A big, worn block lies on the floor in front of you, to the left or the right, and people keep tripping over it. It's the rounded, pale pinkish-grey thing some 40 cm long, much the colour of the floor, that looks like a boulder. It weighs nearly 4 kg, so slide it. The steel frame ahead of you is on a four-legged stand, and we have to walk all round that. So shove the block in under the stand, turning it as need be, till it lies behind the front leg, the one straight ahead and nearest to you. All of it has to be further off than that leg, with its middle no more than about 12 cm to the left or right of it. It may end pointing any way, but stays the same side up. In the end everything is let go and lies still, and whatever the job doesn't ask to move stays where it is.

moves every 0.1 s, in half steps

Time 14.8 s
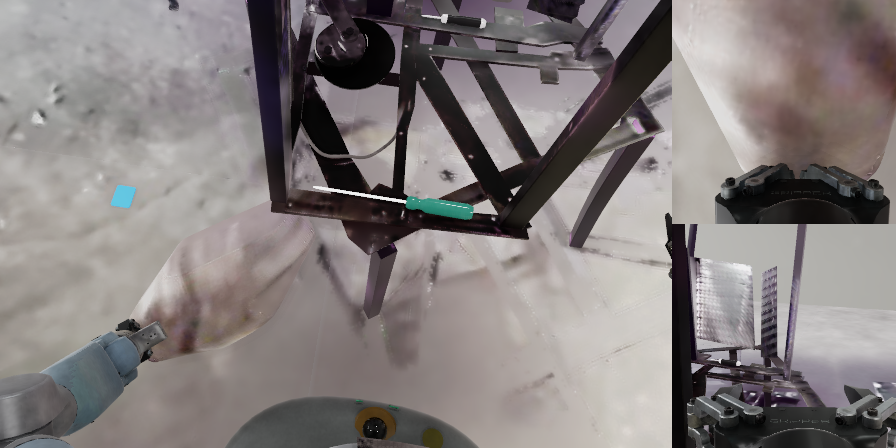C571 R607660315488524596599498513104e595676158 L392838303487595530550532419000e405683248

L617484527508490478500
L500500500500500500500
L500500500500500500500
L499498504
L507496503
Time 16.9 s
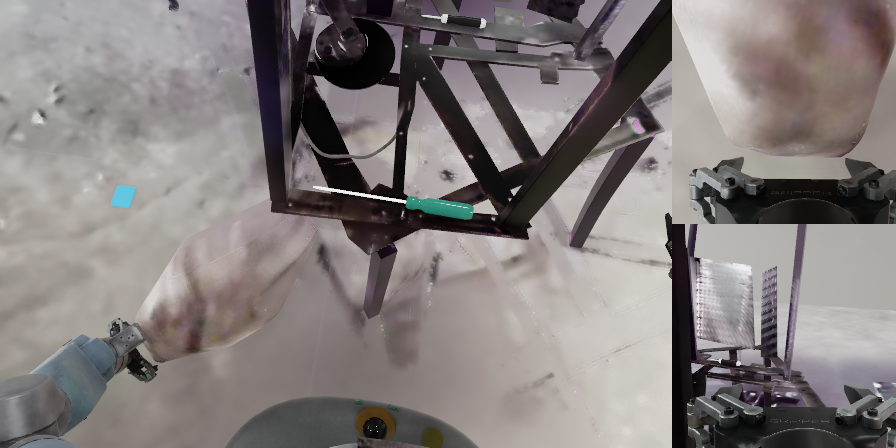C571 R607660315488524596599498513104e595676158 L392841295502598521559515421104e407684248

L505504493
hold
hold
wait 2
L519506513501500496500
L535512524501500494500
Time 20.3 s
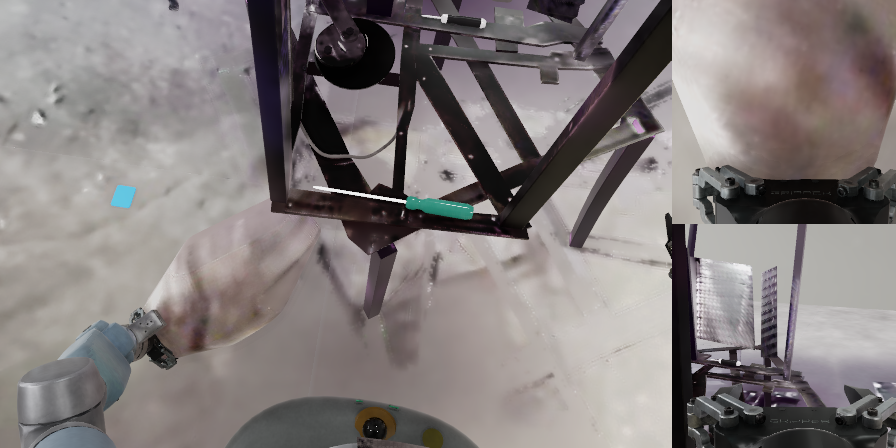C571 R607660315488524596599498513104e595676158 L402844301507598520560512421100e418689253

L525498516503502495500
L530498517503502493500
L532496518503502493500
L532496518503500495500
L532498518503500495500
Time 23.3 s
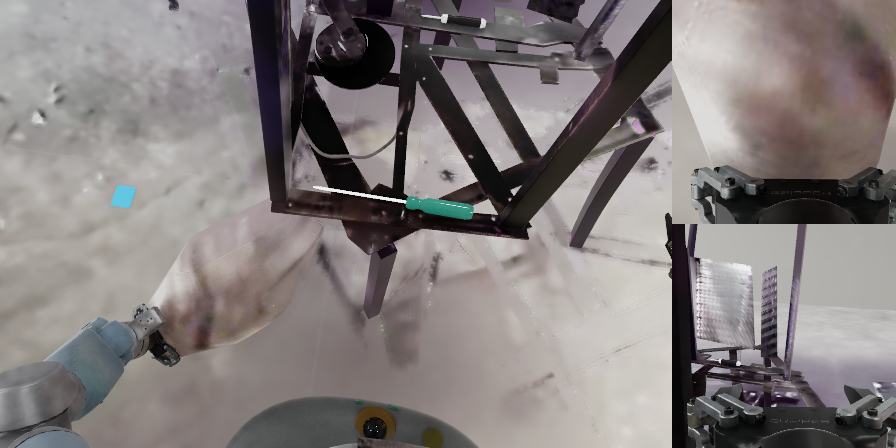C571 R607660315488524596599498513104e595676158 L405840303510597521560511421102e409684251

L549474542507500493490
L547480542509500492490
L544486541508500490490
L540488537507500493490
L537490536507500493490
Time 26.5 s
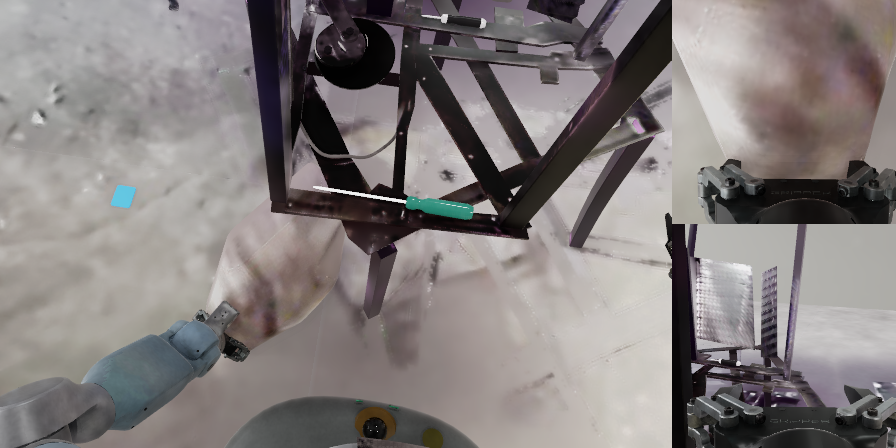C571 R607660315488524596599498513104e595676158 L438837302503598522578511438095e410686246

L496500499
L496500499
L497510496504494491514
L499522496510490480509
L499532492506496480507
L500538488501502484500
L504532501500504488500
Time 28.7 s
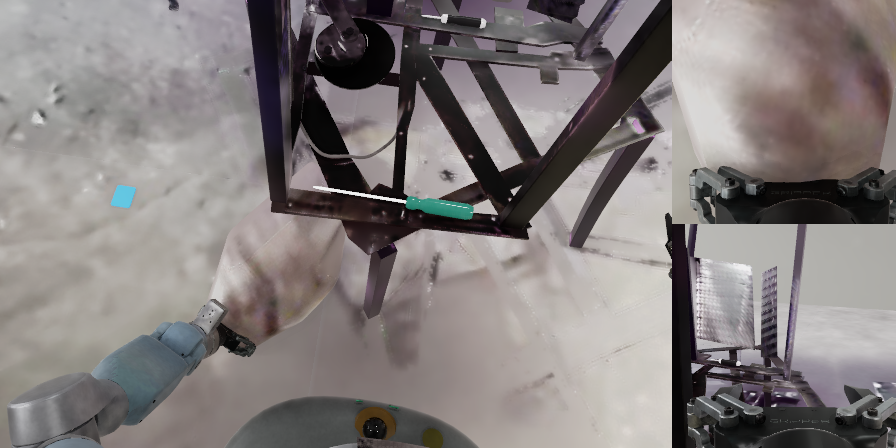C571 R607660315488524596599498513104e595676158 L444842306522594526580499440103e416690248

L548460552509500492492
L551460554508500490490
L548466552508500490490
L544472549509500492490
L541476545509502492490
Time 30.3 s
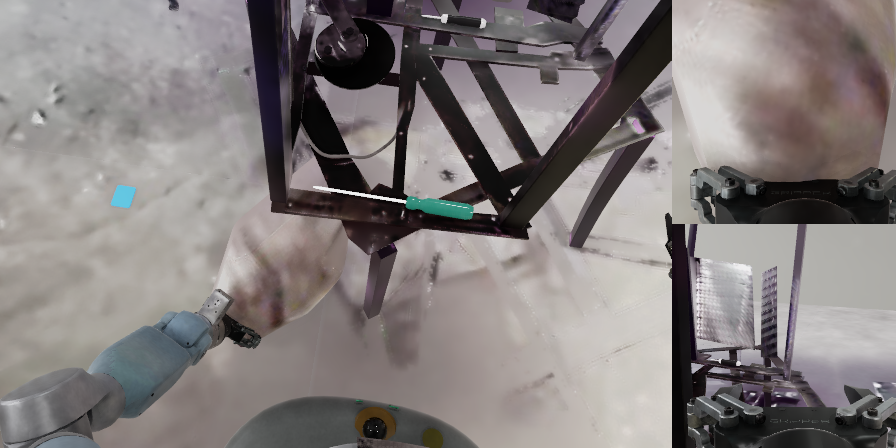C571 R607660315488524596599498513104e595676158 L448838311522594526580498440103e415688249

L574462588512500490490
L574466588512500490490
L572468588512500490490
L574468588512500490490
L500500500500500500490
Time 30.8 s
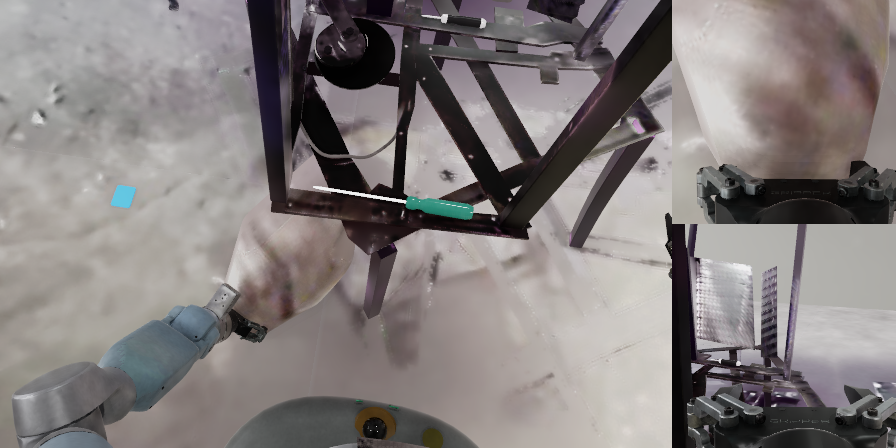C571 R607660315488524596599498513104e595676158 L451839312522594526581497441095e417689251

L500500500500500500500
L498500500500500500504
hold
L484500489501502504500
L467502474500502508500
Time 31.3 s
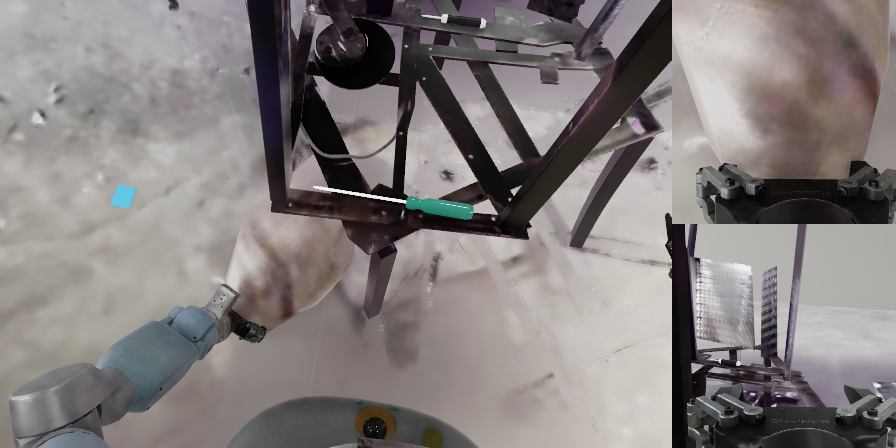C571 R607660315488524596599498513104e595676158 L449839312521594526581499441096e417689250

L461510467498504511500
L470514471498504511500
L480516492500504510460
L484520501500504510460
L488518512500504510460
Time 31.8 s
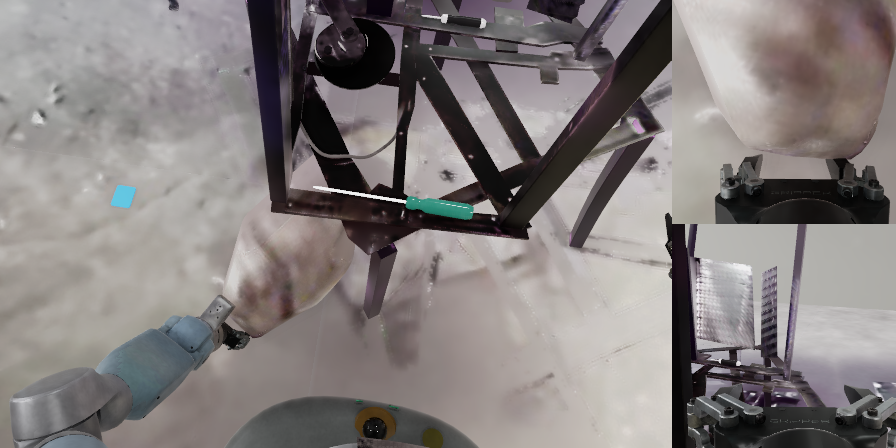C571 R607660315488524596599498513104e595676158 L442843308513596525579505438061e417690250

L489514518500504510460
L491510518500504510460
L497506515500504510460
L505504513501502506473
L511502514500500502489
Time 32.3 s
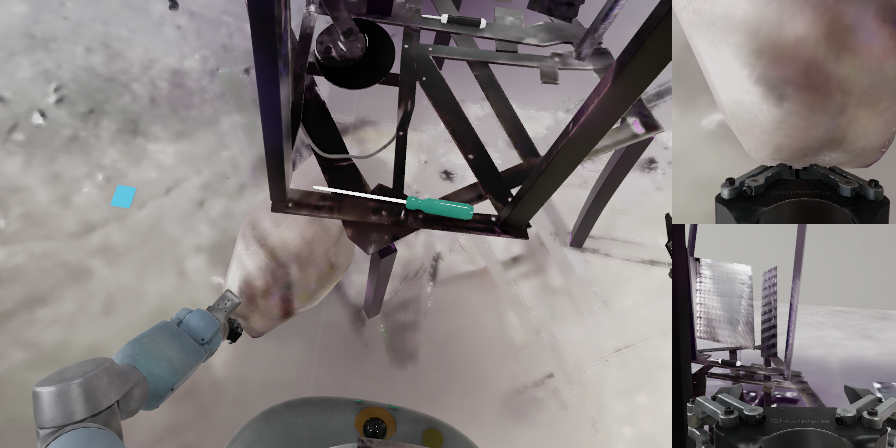C571 R607660315488524596599498513104e595676158 L441845311507597524577510437000e422691253

L516498521
L524492528
L530488529504502497500
L530486529505502495500
L532484531505502495500
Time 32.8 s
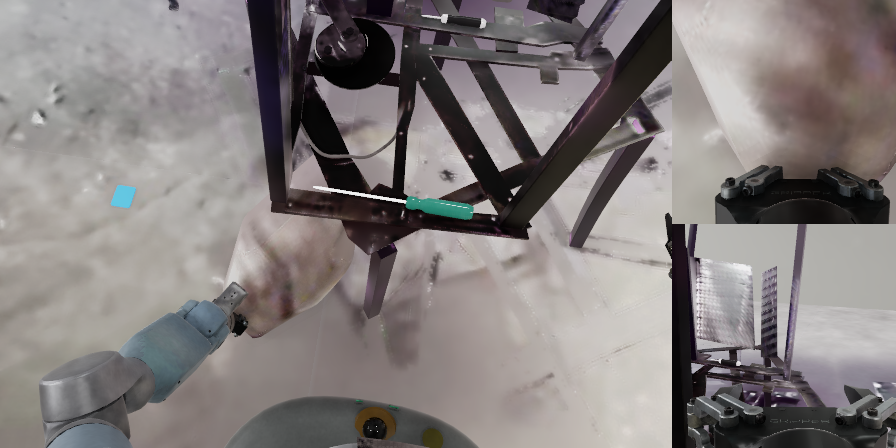C571 R607660315488524596599498513104e595676158 L443844314507597524577511437000e423691254

L540478539507502493500
L550474548508500490500
L557470556510500490500
L567464565512500490500
L575460573512498488500
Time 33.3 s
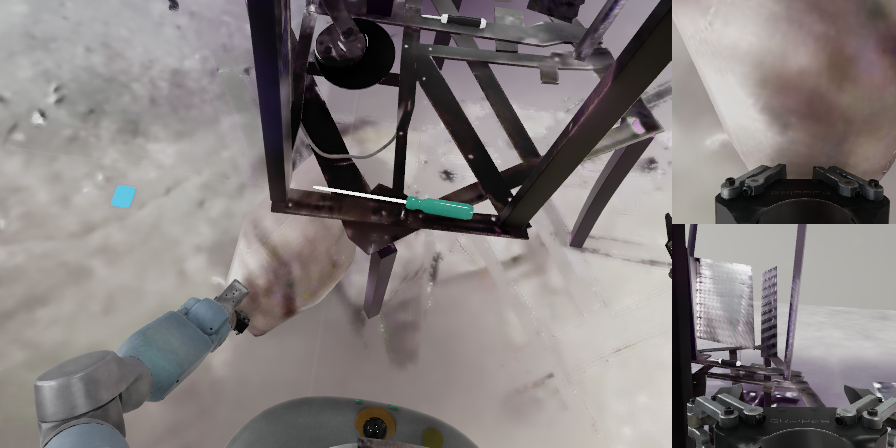C571 R607660315488524596599498513104e595676158 L444842315507597525577511437000e422691254

L580456579514498487500
L581454584514498487500
L500500500500500500500
L500500500500500500500
L502498502
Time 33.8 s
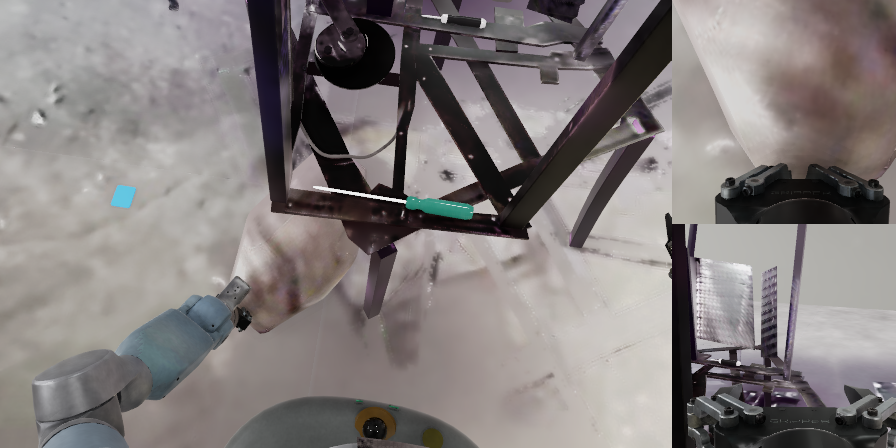C571 R607660315488524596599498513104e595676158 L446841317507596525578510438000e422690254

L507496505
L501498504
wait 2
L502500498511500494500
L505504493522498488500
L508506488523498483500
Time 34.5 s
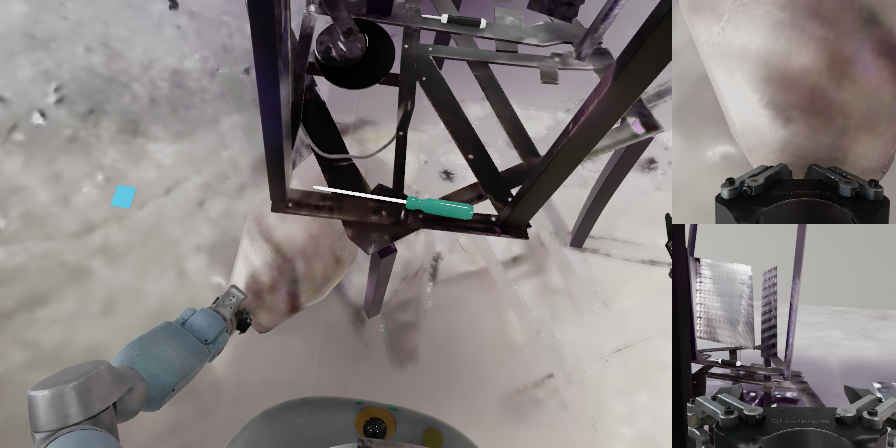C571 R607660315488524596599498513104e595676158 L447841318513593536579512440000e421691251

L510510488521498484500
L507512493522498486500
L507514495524498485500
L511508504515500491500
L516498511
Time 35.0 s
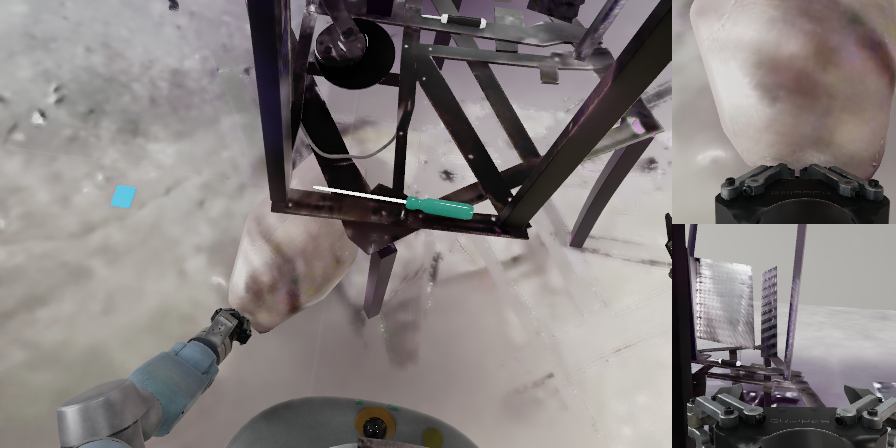C571 R607660315488524596599498513104e595676158 L449843317522584550581513443000e428695247

L521488527504500497500
L528482531505500495500
L533478536507500493500
L539472544509500492500
L544466551511500492500
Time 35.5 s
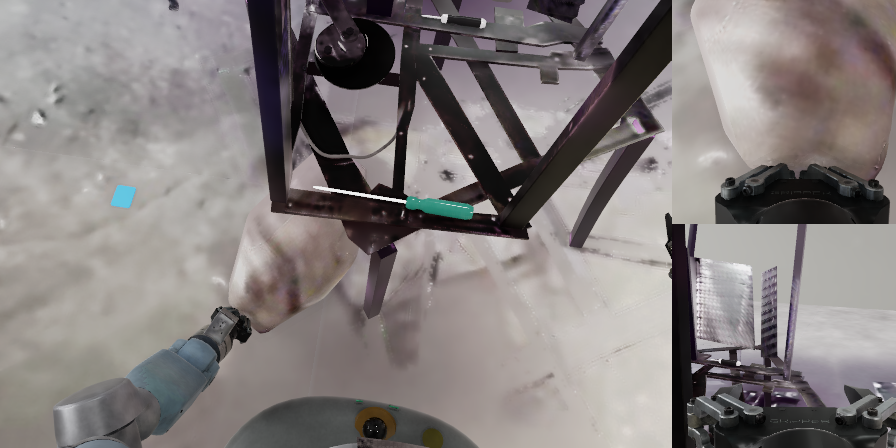C571 R607660315488524596599498513104e595676158 L449842318521584550582513444000e427695247

L551462555510500490500
L557460556510500490500
L562464560510500490500
L562464560508500490500
L562464562508500490500
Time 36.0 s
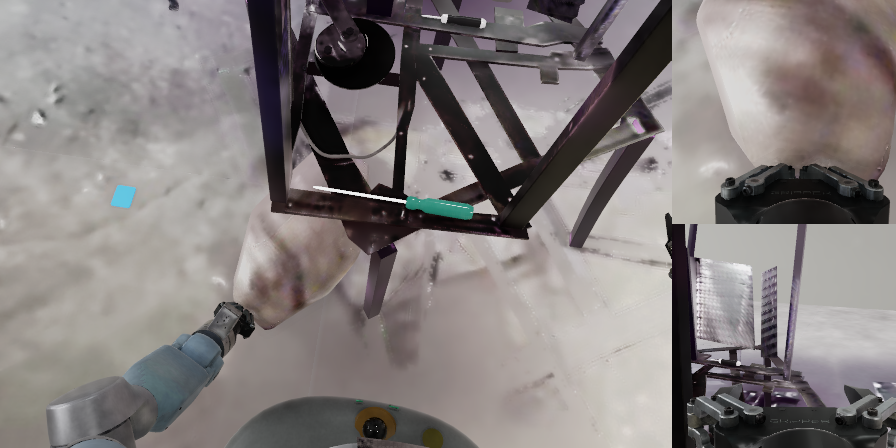C571 R607660315488524596599498513104e595676158 L451840320521584550582513444000e425694247

L567460565510500490500
L570456568510500488500
L567454567510500488500
L562458568510500490500
L557460567511498492500
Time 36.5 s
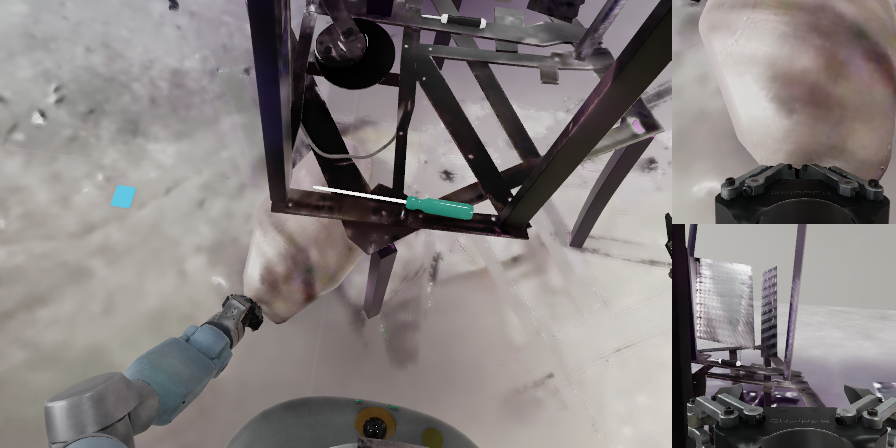C571 R607660315488524596599498513104e595676158 L456838324521584550583512445000e425694248

L560462568511498492500
L566462569510500490500
L568458571510500488500
L564460571510500490500
L569458576510498490500e519500523
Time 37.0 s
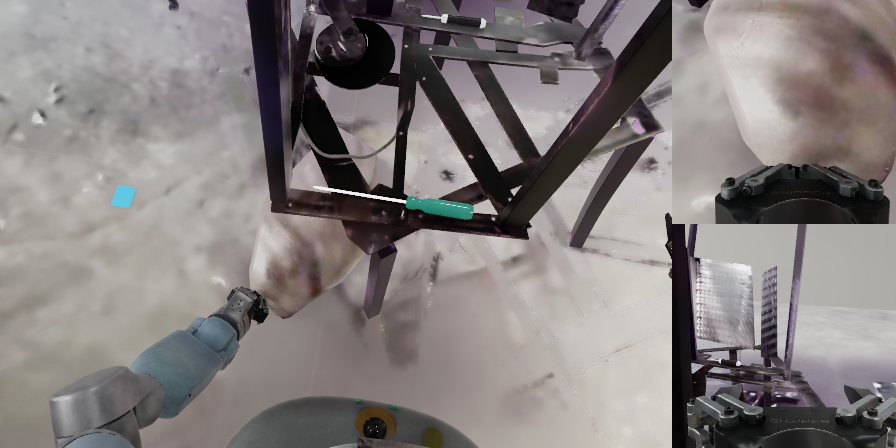C571 R607660315488524596599498513104e595676158 L458837327521584550583512446000e426694250

L570456570510498490500
L585446582512498488500e514498522
L583448574510500488500
L578452571510502488500
L566458569510500490500
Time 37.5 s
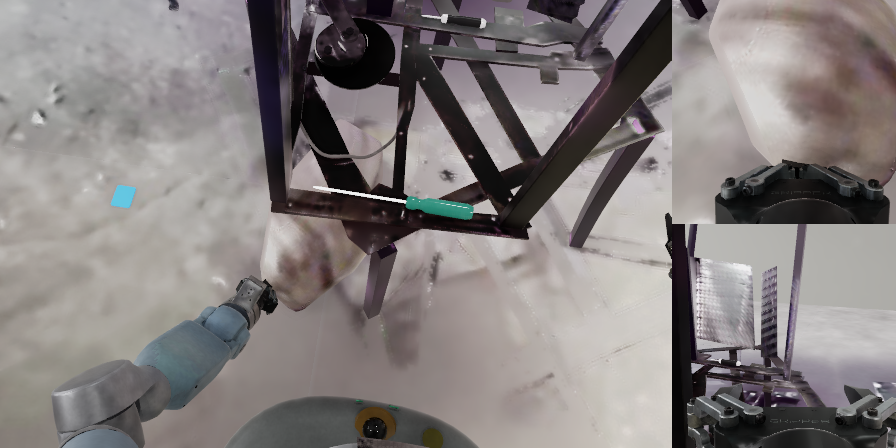C571 R607660315488524596599498513104e595676158 L463835332521584550584511447000e427694252

L561462566510500490500
L561462566510500490500
L559458566508498490500
L561454566508498490500
L564454567510500490500
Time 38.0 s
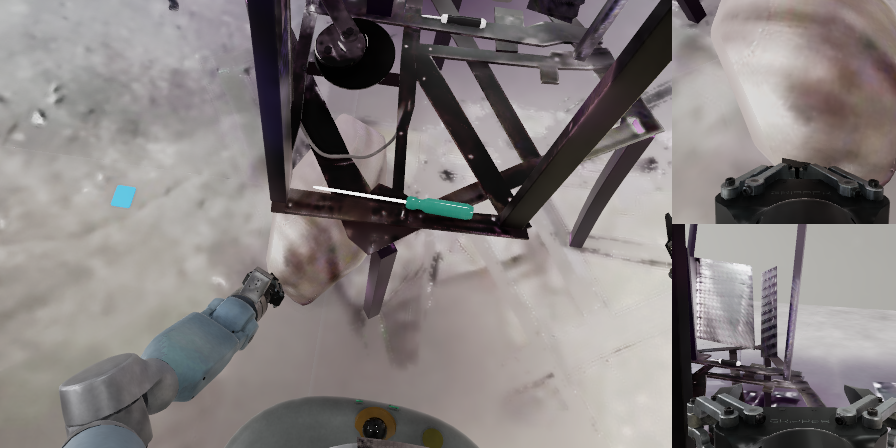C571 R607660315488524596599498513104e595676158 L466834335520584550585510448000e429694254

L566456571512500490500
L567456573510500490500
L544466551507500493500
L524478530506500497500
L512490512504502497500
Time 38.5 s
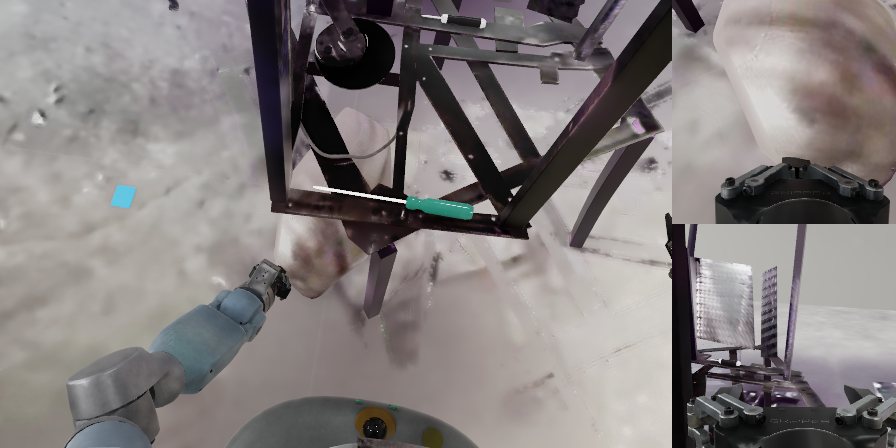C571 R607660315488524596599498513104e595676158 L470832338520584550585510449000e431694255

L507498503502502500500
L499506496
L499506496
L495504487
L495504483
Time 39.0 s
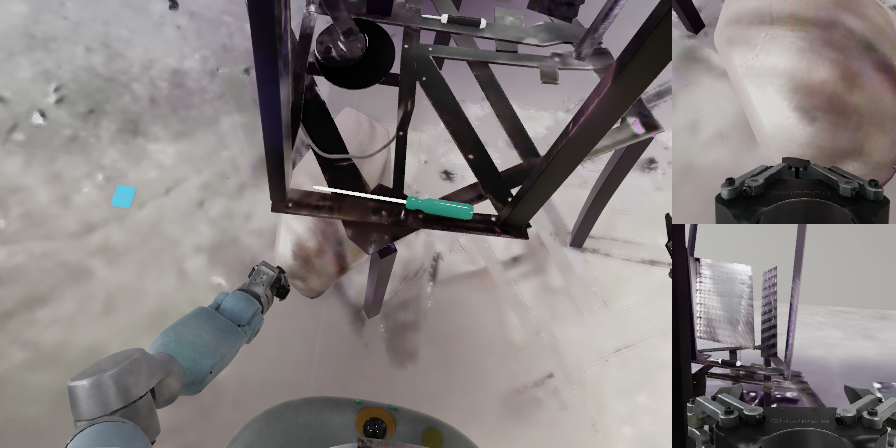C571 R607660315488524596599498513104e595676158 L469833338521584551585510449000e431694255

L493506483
L494506489
L496506491
L494508491
L496510489
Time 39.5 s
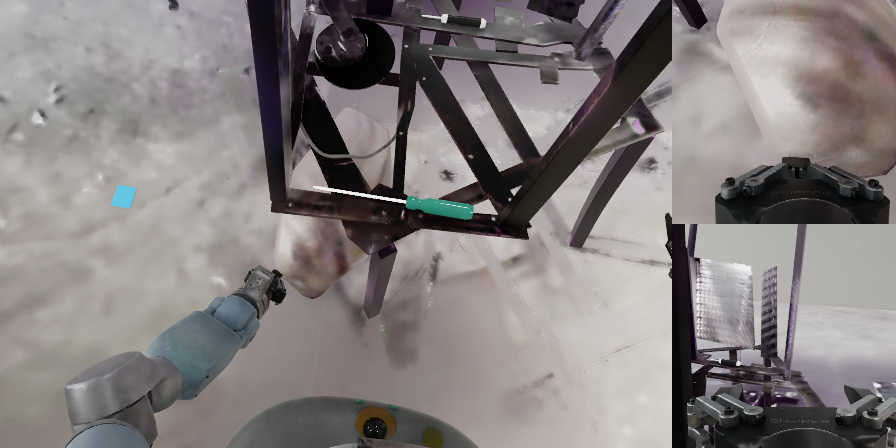C571 R607660315488524596599498513104e595676158 L467834336521583551585510449000e431694254

L498510490
L502510489
L502506491
L505506495
L506508499
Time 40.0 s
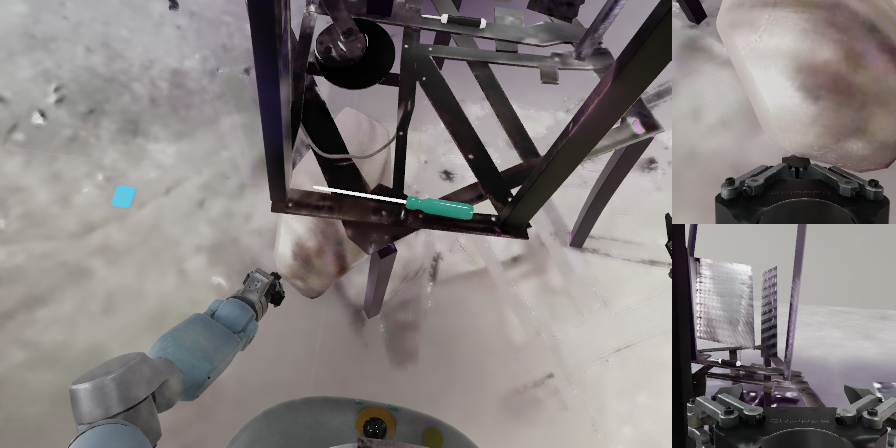C571 R607660315488524596599498513104e595676158 L466835335521584551585510449000e432695254

L506508501
L500500500
L500500500
hold
L502504498
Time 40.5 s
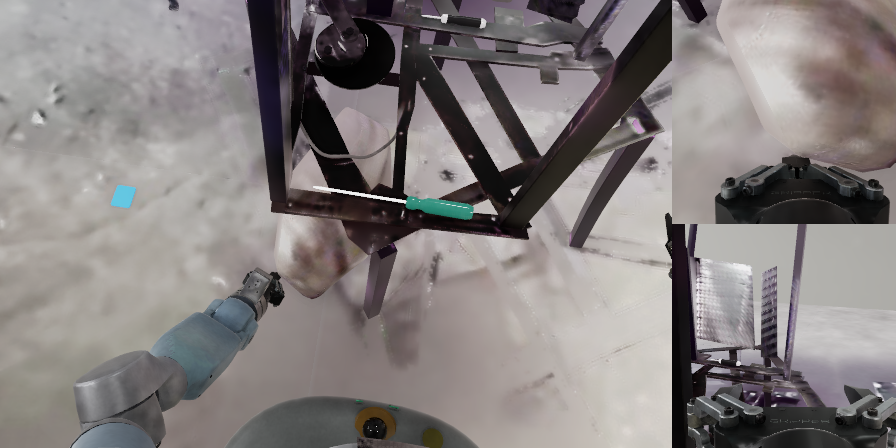C571 R607660315488524596599498513104e595676158 L466836336521584551585510449000e433695255

L506500499
L506500499
L506500499
hold
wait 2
L514502487500498498500
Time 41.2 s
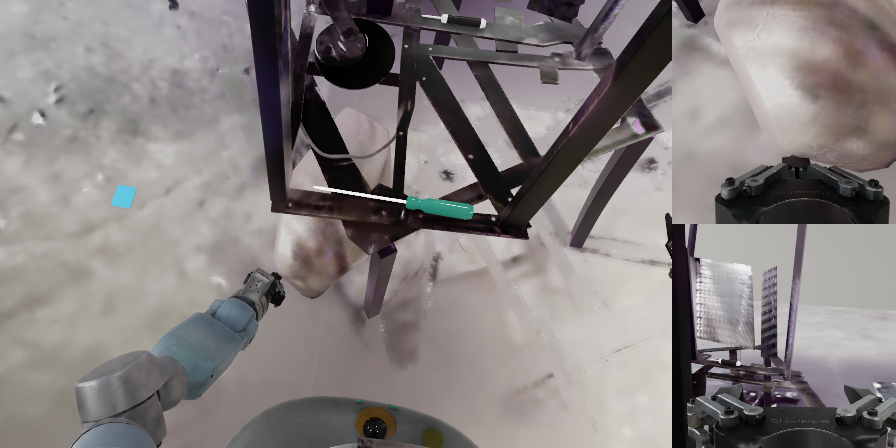C571 R607660315488524596599498513104e595676158 L467836336521584551585510448000e433695255

L526506475498496498500
L542512472498494498500
L551514478498494498500
L542512496498494498500
L526512507498494498500
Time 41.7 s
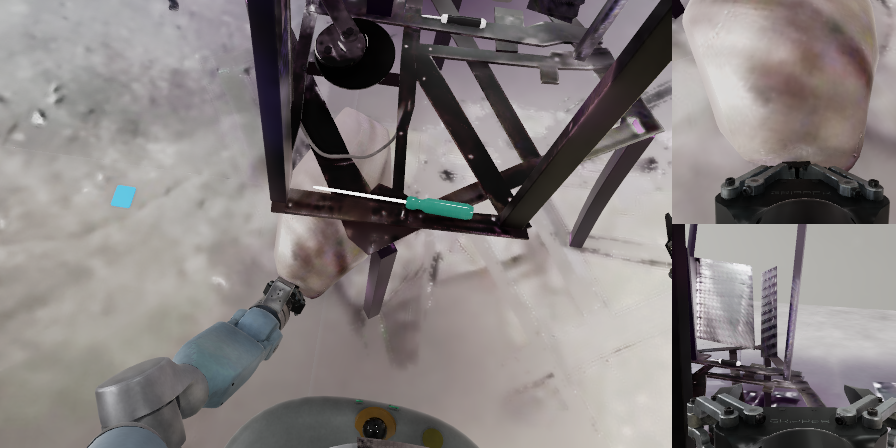C571 R607660315488524596599498513104e595676158 L477838332520584550587508452000e439697253

L517504523
L515496528
L520484531504498497500
L527474538507500495500
L531466543509500492500
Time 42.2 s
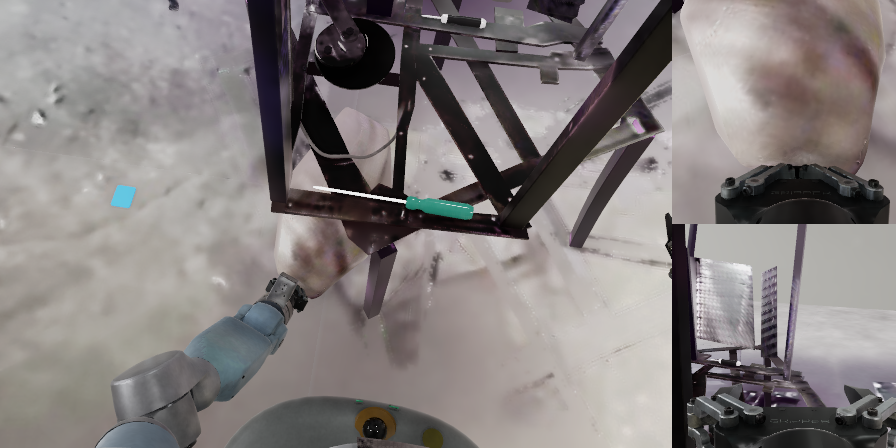C571 R607660315488524596599498513104e595676158 L477840333518585549588508453000e443697255

L536462550511500492500
L543460557513500492500
L548454562513500492500
L553450565512498490500
L556452571510498490500
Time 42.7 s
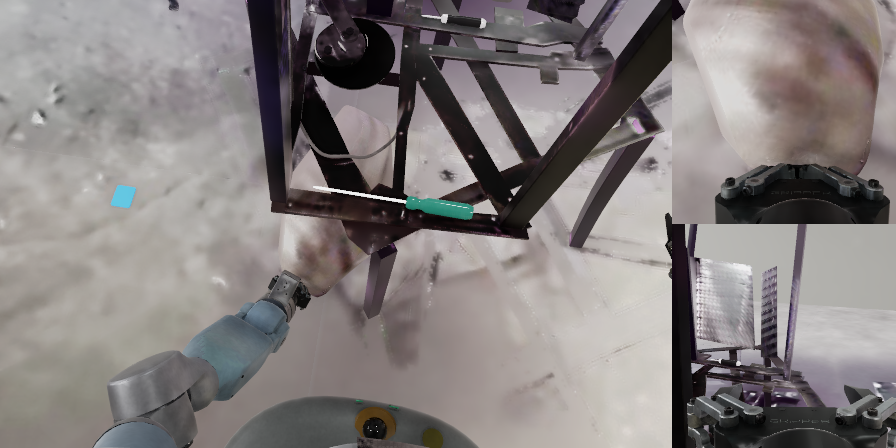C571 R607660315488524596599498513104e595676158 L479838334519585550588508453000e442697255

L550454570511496492500
L550456570511496492500
L552456570511496492500
L552456570511496492500
L550454570511496492500
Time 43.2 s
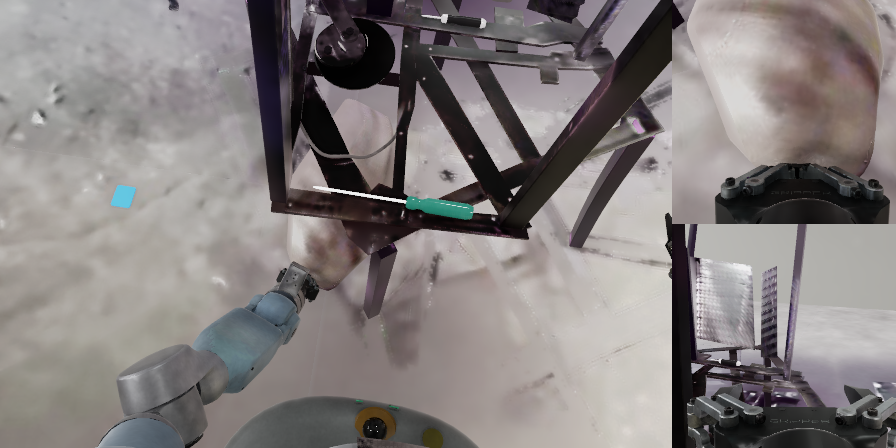C571 R607660315488524596599498513104e595676158 L484836338519584550589507455000e446697257

L546452569511496494500
L544454569511496494500
L550454570511498492500e514490530
L553452574511498492500e516488534
L551452574511498494500
